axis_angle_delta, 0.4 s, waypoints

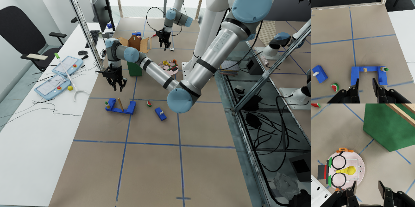R 342 -92 205, 16 2 -99, 66 -74 9, 61. L 660 509 270, 5 31 -95, 99 -16 0, 39. Camera 388 1115 996, 1 -56 -83, -100 -3 1

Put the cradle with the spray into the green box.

right position: -12.6 0.1 -7.7; rotation: 0.80 -0.54 0.28 13.3; gripper: 6.1
left position: 0.0 0.0 0.0; rotation: 0.15 -0.20 0.97 0.3; gripper: 3.9
